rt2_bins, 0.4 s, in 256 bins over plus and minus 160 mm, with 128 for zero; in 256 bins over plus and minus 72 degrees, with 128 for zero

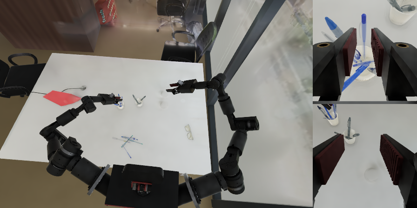R 609 -88 362, 31 68 -67, 91 -43 -1, 47. L 602 324 132, 51 -41 -76, -63 -77 -1, 19. Camera -91 -42 1367, 48 3 -88, 10 -99 2

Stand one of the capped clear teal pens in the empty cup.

0 128 128 128 128 128 128 109 124 130 148 128 128 128 194
